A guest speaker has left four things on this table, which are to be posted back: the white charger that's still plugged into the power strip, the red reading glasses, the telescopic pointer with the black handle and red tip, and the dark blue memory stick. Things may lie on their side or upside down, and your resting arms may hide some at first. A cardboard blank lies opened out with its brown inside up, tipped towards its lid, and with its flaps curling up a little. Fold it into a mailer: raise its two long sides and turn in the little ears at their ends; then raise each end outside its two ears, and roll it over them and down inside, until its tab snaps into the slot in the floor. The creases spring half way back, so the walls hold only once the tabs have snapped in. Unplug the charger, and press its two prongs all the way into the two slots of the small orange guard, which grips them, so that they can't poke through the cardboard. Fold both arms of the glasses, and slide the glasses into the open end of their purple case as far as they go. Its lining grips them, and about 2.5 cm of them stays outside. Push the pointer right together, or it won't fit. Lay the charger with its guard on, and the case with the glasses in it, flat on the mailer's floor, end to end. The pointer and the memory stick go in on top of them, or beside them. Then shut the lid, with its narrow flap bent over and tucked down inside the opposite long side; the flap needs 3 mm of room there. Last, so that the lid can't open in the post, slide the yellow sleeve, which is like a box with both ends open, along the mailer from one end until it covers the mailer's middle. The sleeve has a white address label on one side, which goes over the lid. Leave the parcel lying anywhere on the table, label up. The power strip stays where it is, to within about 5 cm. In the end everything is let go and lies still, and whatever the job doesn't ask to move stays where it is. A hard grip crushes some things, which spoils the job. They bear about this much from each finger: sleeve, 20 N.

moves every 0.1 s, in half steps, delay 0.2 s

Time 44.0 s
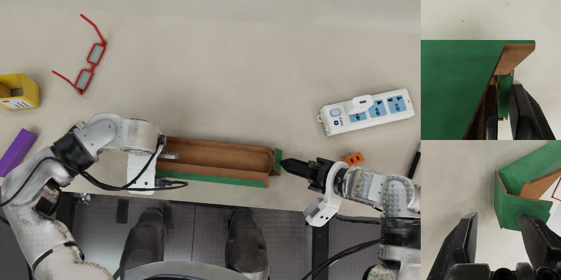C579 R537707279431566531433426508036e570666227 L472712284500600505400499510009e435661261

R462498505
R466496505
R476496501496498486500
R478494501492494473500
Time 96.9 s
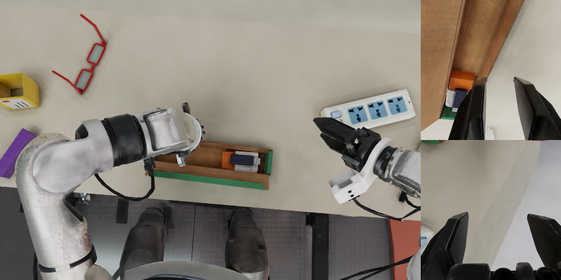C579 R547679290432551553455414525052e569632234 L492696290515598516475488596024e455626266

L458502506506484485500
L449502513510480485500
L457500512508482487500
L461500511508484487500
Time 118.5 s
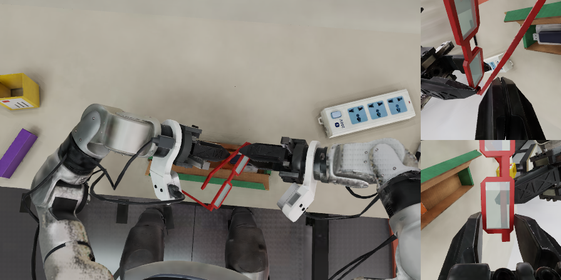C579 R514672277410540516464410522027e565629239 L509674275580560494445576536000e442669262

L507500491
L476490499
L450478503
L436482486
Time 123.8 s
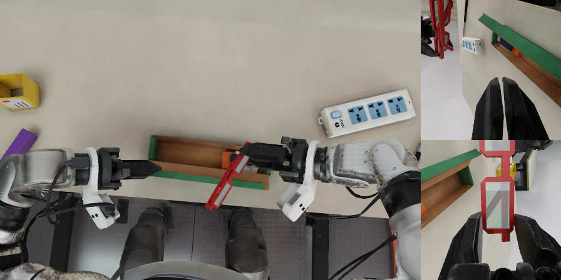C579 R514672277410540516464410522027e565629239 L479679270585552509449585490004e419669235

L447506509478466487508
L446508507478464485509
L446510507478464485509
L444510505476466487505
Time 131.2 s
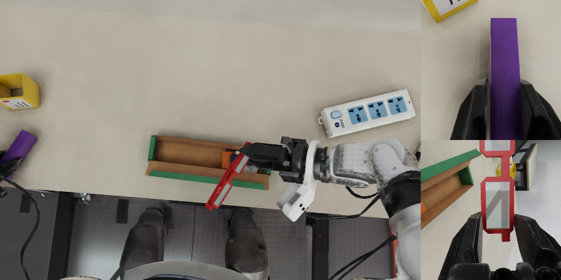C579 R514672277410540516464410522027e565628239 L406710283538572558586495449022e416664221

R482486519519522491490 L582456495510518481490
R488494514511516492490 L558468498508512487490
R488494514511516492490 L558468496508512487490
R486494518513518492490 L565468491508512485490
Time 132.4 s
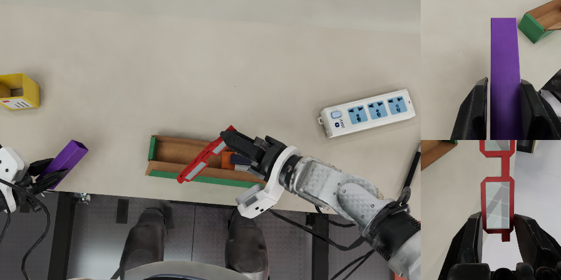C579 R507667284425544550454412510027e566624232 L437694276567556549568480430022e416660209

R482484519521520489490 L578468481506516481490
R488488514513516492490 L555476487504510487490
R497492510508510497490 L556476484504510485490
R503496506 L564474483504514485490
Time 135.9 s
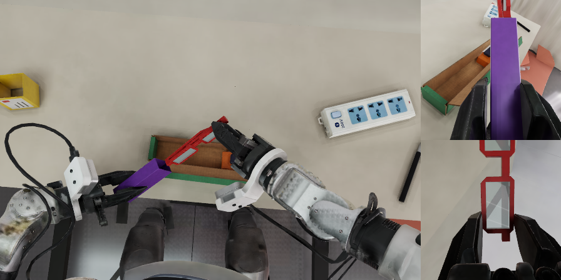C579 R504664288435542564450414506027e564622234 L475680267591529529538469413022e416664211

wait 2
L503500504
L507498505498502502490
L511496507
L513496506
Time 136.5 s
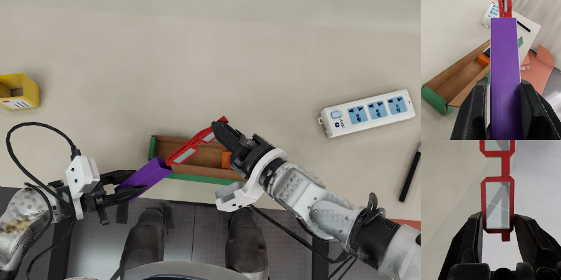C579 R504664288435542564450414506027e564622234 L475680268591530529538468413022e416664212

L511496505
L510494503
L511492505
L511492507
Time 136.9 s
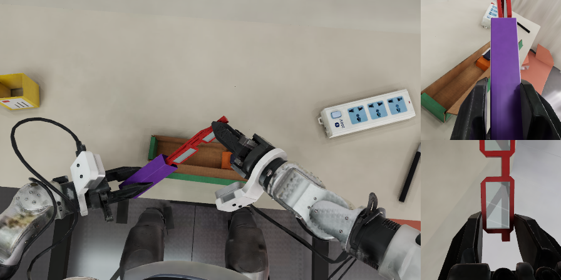C579 R504664288435542564450414506027e564622234 L477679269591530528537468413022e416663215

L515494508
L517498510
L535486522
L548476530
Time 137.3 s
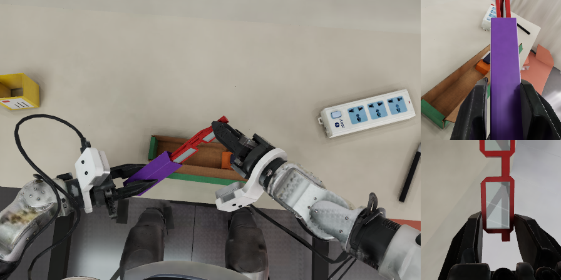C579 R504664288435542564450414506027e564622234 L480678270591530528537468413022e415663218

L542480525
L535484522494498499490
L533484524494498499490
L525486519
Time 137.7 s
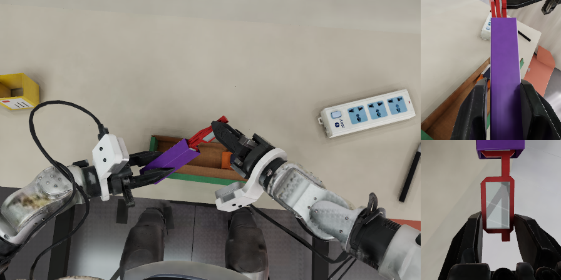C579 R504664288435542564450413506027e564622234 L487674275591530528536470412022e415662228

L520496511
L515504508
L520498511
L520492515
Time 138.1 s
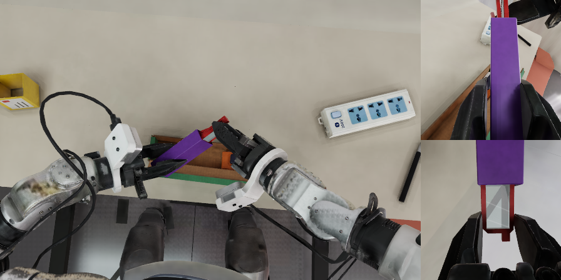C579 R504665288436542564450414507027e564622234 L492672277591530527537468413022e417661235

R496496501 L522486515
R496496499 L522486515
L515492510
L506496503
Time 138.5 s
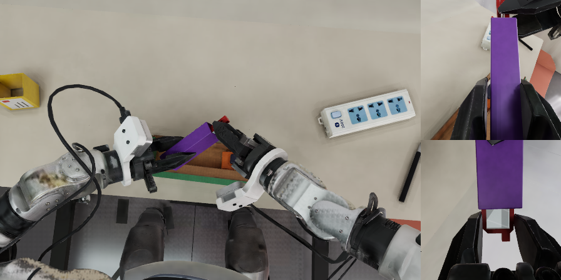C579 R504665288436542564450414507027e564622234 L496670280591531528537469413022e418662239

R493500495 L502496500
R493498495 L502496500
R493498495 L502494500
R494498497 L502496502
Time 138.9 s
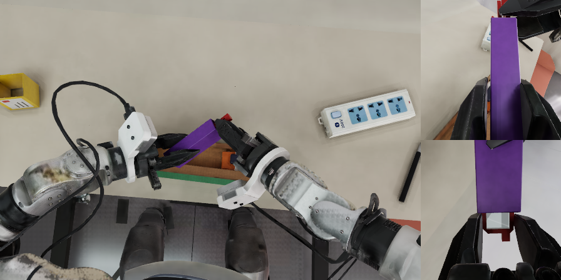C579 R505664289437542565450414507026e564622233 L497670281591531528538468413022e419662242

R496498497 L502496502
R496498497 L502496500
R493498495 L502496500
R496498497 L502494500
R496498497 L502496502
R496498497 L502496502
R496498497 L502496502
R496498497 L502496500
R496498497 L502496500502500498516
R496498497 L502496500502500498516
R504504503 L500496502502500500511
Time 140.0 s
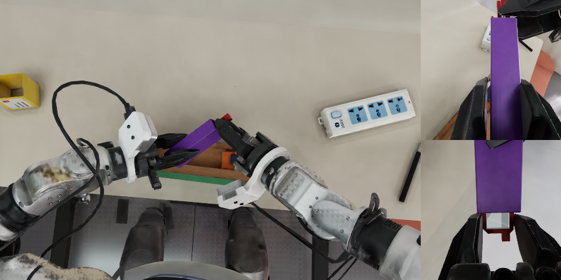C579 R505664288436541565451413506026e564622233 L497670281591531527537467413024e419662242

R513504510499506496490 L499496504
R511502509 L499498504
R507502505 L498500502
R502504502 L499500504
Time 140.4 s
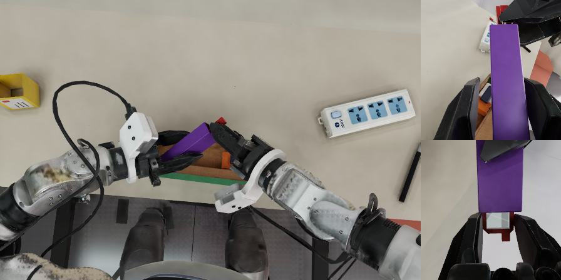C579 R503664287434541563451413505026e564622234 L497669280592530527536467413036e419662242

L471490494
L444482485
L428468477
R512492498492506499490 L432466487510504499500
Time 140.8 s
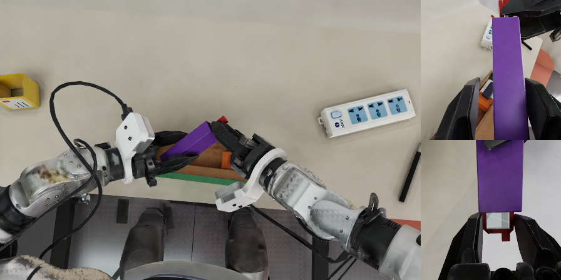C579 R504664287435542563450413506026e564622234 L496670280591532527537467413036e419661241

R522482497484512500490 L429476499514504502500
R526476495478516501490 L421494511517502510500
R517484494480510503490 L439500510512500511500
R513494492480510503490 L437506510510500511500
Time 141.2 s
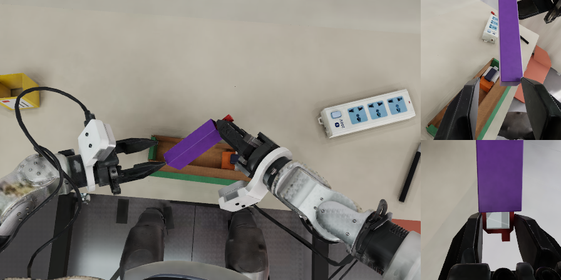C579 R506662288438546564449415512026e565621231 L481668277591532526537467413036e414656228

R515504490478512503490 L428510508508500511500
R517504490476516503490 L414516509508498515500
R513504490482512502490 L437510508508500511500
R513512492482512502490 L439516508510500517500
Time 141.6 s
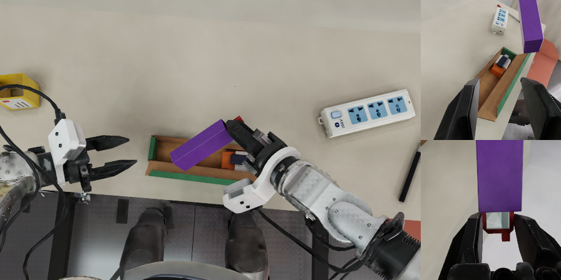C579 R510662286443553563451417526026e566621228 L470670278589537527538473411036e414657224

R518522496480514501490 L432524507511502521500
R522528495476516501490 L418534507512500527500
R516520496482512500490 L442522506511500519500
R518528498476516501490 L478530503512500527500
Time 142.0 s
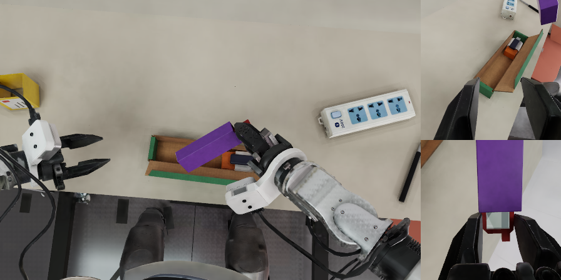C579 R512663286447558562454419537026e566621226 L460672279586542528539480410036e414657222

R522538497468522502490 L508540499515502534500
R522546497462528503490 L512532496512502527500
R518546498460528503490 L508514497508502513500
R512546496460528501490 L500506498
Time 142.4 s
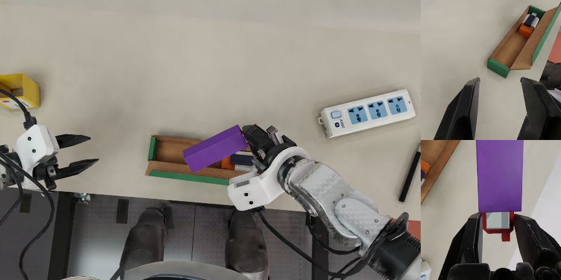C579 R516669285454568557460427555026e566621228 L454679280578555531541494409036e414657220

R506544497460528501490
R498544498462530503490
R492542499462530503490
R482540500462530505490
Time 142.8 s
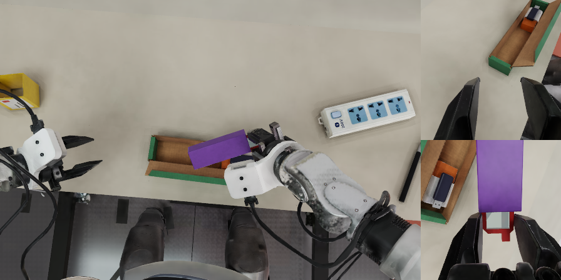C579 R518678284463581545470444577026e562620234 L455680279576556532541497409036e414657220

R476538503462530505490
R470538502464530505490
R466536503464530503490
R464532505466528503490
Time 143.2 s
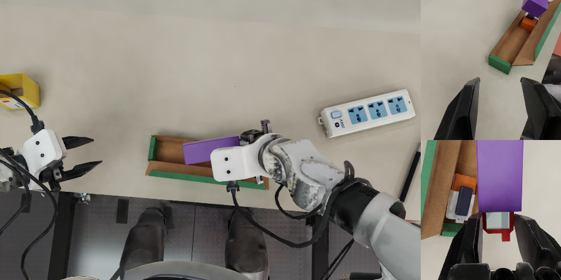C579 R515687284469590530484464592026e555620243 L455680279576557532541498409036e414657219

R467526506470526504490
R471518506476522505490
R480506505486514504490
R482504504490510503490
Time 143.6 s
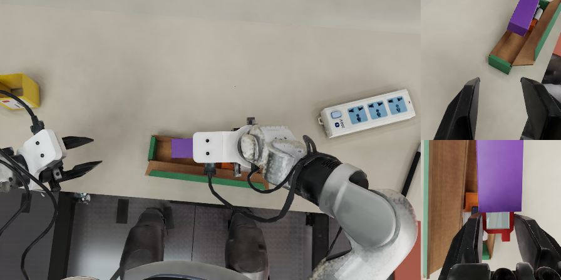C579 R510694284473595515498484599026e547622251 L455680279576557532541498409036e414657219

R482506502490510503490
R482508502488510504490
R484506502490510503490
R484504504490508503490
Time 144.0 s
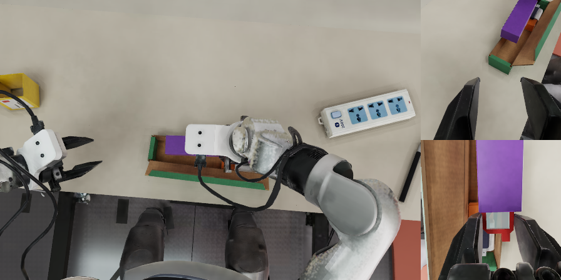C579 R507696284474596510505491599026e544624254 L455680279576557532541498409036e414657219

R484504502490508503490
R484504502490508503490
R488500502494506503490
R492498503
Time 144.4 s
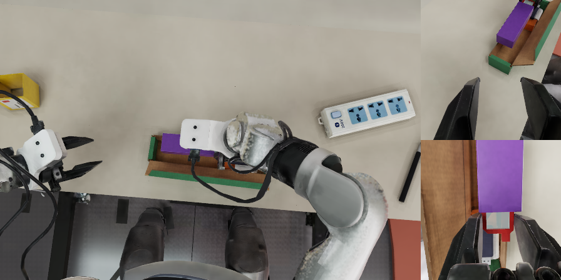C579 R505698284474596505509497600026e541626256 L455680279576557532541498409036e414657219

R494496503
R494496501
R496494501
R496494501
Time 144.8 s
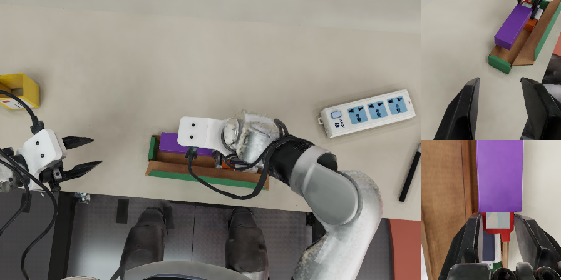C579 R504699284474596504511499599026e540627257 L455680279576557532541498409036e414657219

R496496501
R498496502
R498496502
hold
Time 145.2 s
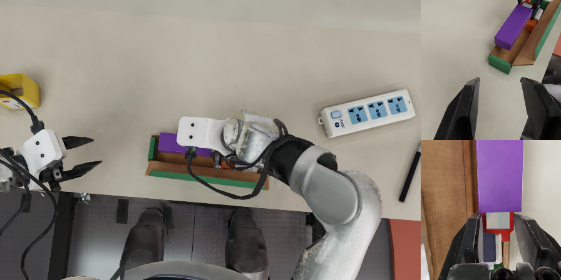C579 R504698284473596504511499599026e540627257 L455680279576557532541498409036e414657219

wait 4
R499510492
R496520482502500500490
R495530480
R496538484500498498490
R493536493
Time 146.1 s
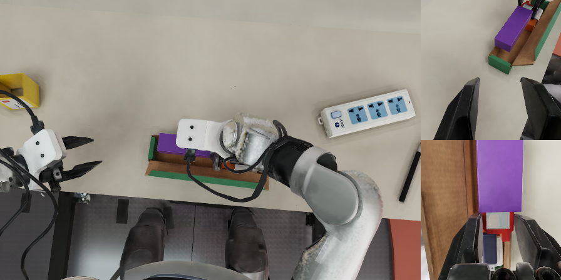C579 R503700283473596505511498599026e540627257 L455680279576557532541498409036e414657219

R489532495
R492526501
R496518499
R498516498
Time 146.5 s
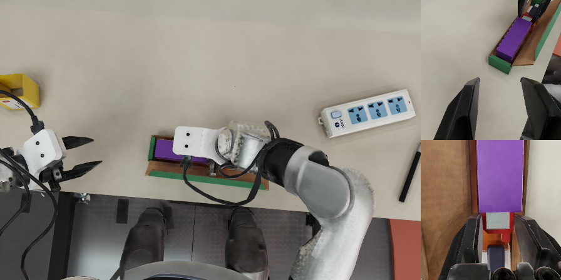C579 R501705282473596505511498599026e539630259 L455680279576557532541498409036e414657219

R500520498
R499524496
R502522498
R504520497
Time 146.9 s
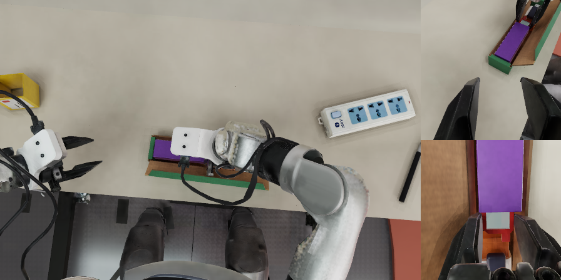C579 R500707282473596505511498599026e538632259 L455680279576557532541498409036e414657219

R504514497
R503510496
R503508496
R503508496
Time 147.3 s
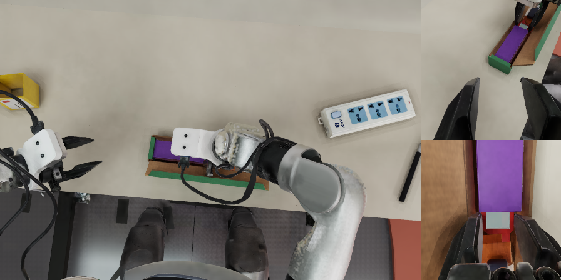C579 R500709282472596505512498599026e538634260 L455680279576557532541498409036e414657219

R503508494
R503508496
R503506496
R501504496
R499502496
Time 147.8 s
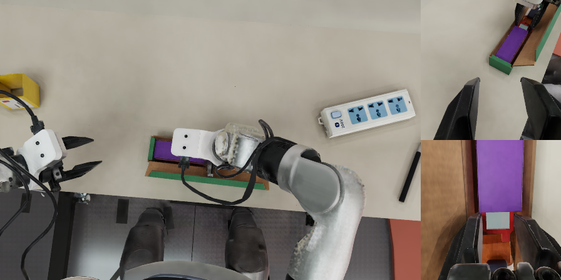C579 R500709282473596505511498599026e538634260 L455680279576557532541498409036e414657219

hold
hold
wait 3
R500500500500500500514
R500500500500500500505
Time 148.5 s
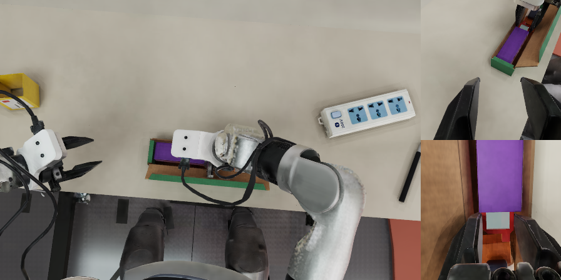C579 R500710282473596505511498599026e538634260 L455680279576557532541498409036e414657219

hold
hold
hold
R504466499
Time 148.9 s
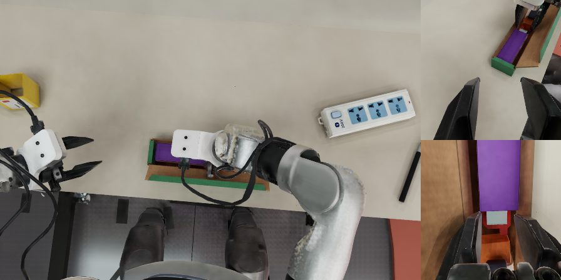C579 R500710282473596505511498599028e538634260 L455680279576557532541498409036e414657219

R508432499
R522404497500518500500
R527400492498534502500
R535400487496544503500
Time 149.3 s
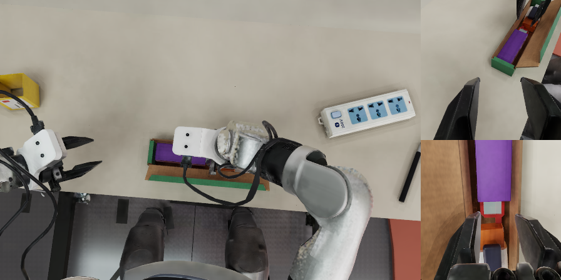C579 R502702282474596507511496599030e539629258 L455680279576557532541498409036e414657219

R537400487496546503500
R555414487496546503500
R571428486494546503500
R581458485494542501500e557498456
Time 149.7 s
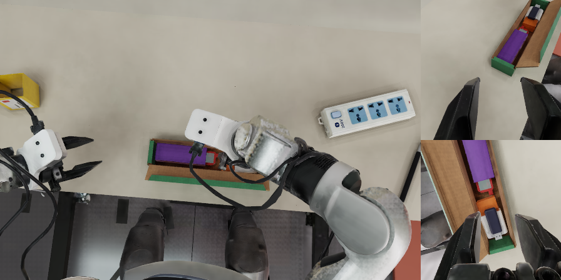C579 R509684282476596514536496593030e545618249 L455680279576557532541498409036e414657219

R583482485494540501500e555512462
R569494489498532500500
R567494491500528498500
R574498492500530498500
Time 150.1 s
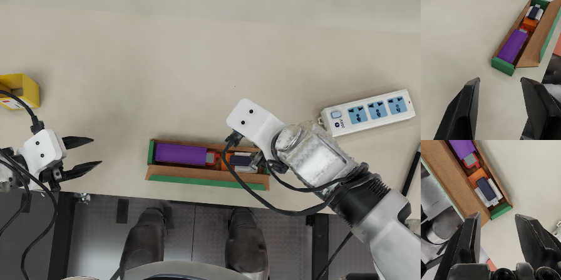C579 R522677280478596516558499582030e554616241 L455680279576557532541498409036e414657219

R572498492500530498500
R576500494500530498500
R580500493500532498500
R574498496500530498500
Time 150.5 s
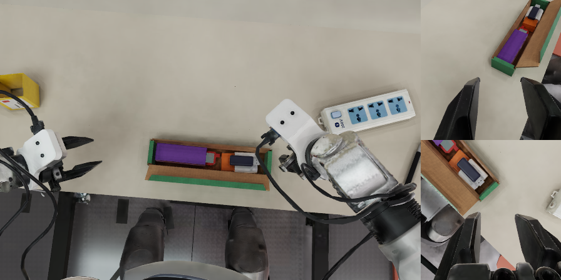C579 R535676278481596520574500568030e561618234 L455680279576557532541498409036e414657219

R576498496500530498500
R580498495500532498500
R576498496502530498500
R576498496500530498500
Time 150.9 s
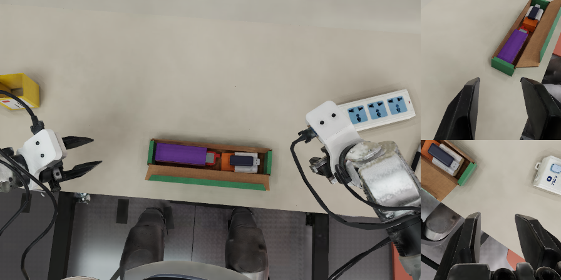C579 R548676276485596523585501553030e565620229 L455680279576557532541498409036e414657219

R580496495500532498500
R576496496500530498500
R578498494500532498500
R582498493500532498500
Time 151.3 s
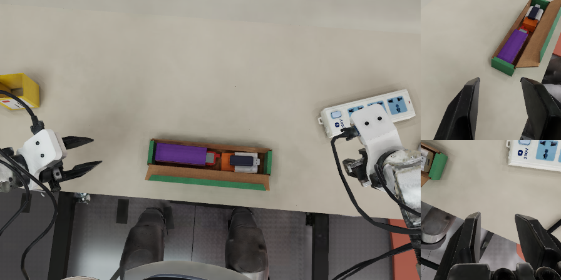C579 R562676275489596525594501535030e568623225 L455680279576557532541498409036e414657219

R578498494500530498500
R580504491500532498500
R582508493500534498500
R576508494500532498500
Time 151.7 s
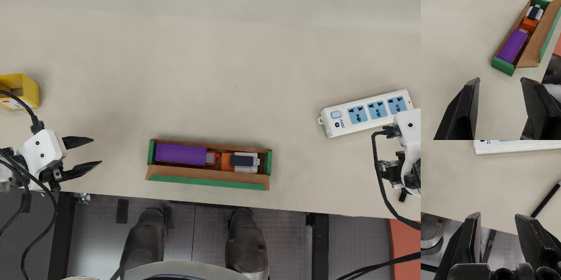C579 R575676274494596526599501517030e569624224 L455680279576557532541498409036e414657219

R568526495500530498500
R560544496502532498500
R548546500502530500500
R535550505504530501500
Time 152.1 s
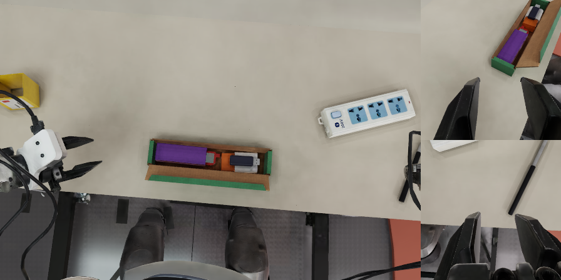C579 R586679272500597525600501500030e569626225 L455680279576557532541498409036e414657219

R529554508504528499500
R523556509504528501500
R514532512506518501500
R514524512506516499500
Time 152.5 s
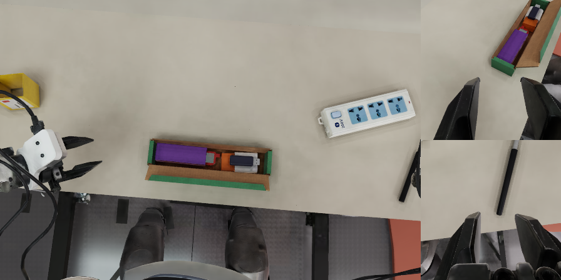C579 R595692269506597522598499479030e570630228 L455680279576557532541498409036e414657219

R513524508506516499500
R515528504504516499500e508528503
R509522507504512501500e508526501
R509512509504510499500
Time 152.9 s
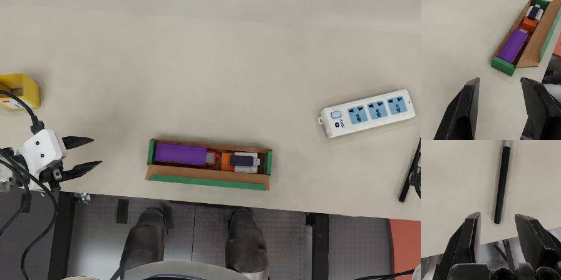C579 R597698270508597522595499470030e570633231 L455680279576557532541498409036e414657219

R512504511506510497500
R511510505504510499500
R508512503502508500500
R508512503502508500500
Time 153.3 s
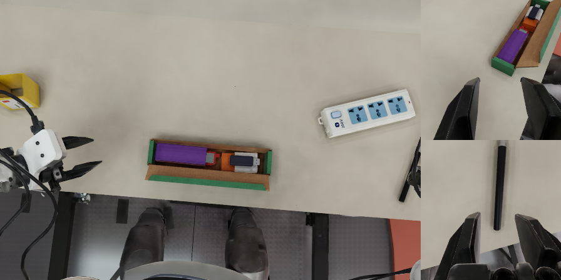C579 R598701271509597522593499465030e571637231 L455680279576557532541498409036e414657219

R508508501502508500500
R506504501502506500500e505514495
R506500501e505512493
R506496501
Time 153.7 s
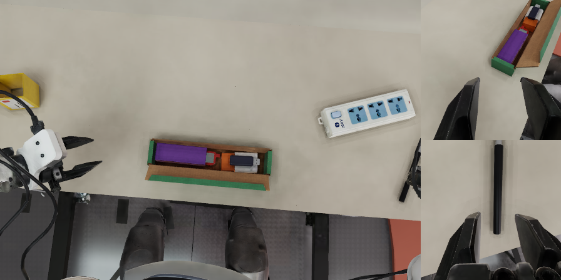C579 R598704271509597522592500461030e571638232 L455680279576557532541498409036e414657219

R509490505
R508496499
R507498495
R503500496
